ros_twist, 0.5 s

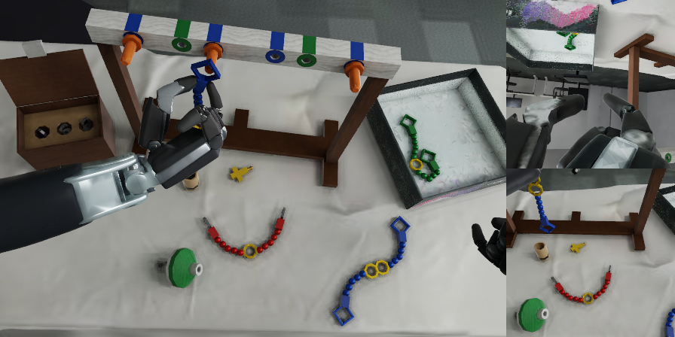R 316 -400 196, 81 18 -56, -27 96 -8, 21, tips 9 19 126, 9 72 143, -2 35 87, -18 32 83, -36 29 82. L 468 37 324, 91 -26 32, -15 -93 -33, 12, tips -8 15 126, -4 60 142, 4 34 85, 21 31 80, 37 31 78. Camera 154 1 757, 40 -7 -91, -1 -100 7

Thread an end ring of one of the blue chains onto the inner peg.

right_twist: {linear: {x: 0.000, y: 0.000, z: 0.000}, angular: {x: 0.00, y: 0.00, z: 0.00}}
right_gripper: {position: 0.028}
right_thumb: {thumb_x: 0.000, thumb_y: 0.000, thumb_z: 0.000}
right_index: {index_x: 0.000, index_y: 0.000, index_z: 0.000}
right_middle: {middle_x: 0.000, middle_y: 0.000, middle_z: 0.000}
right_ring: {ring_x: 0.000, ring_y: 0.000, ring_z: 0.000}
right_little: {little_x: 0.000, little_y: 0.000, little_z: 0.000}
left_twist: {linear: {x: 0.017, y: -0.003, z: -0.004}, angular: {x: 0.00, y: 0.00, z: 0.00}}
left_gripper: {position: 0.000}
left_thumb: {thumb_x: 0.000, thumb_y: 0.000, thumb_z: 0.000}
left_index: {index_x: 0.000, index_y: 0.000, index_z: 0.000}
left_middle: {middle_x: 0.000, middle_y: 0.000, middle_z: 0.000}
left_ring: {ring_x: 0.000, ring_y: 0.000, ring_z: 0.000}
left_little: {little_x: 0.000, little_y: 0.000, little_z: 0.000}
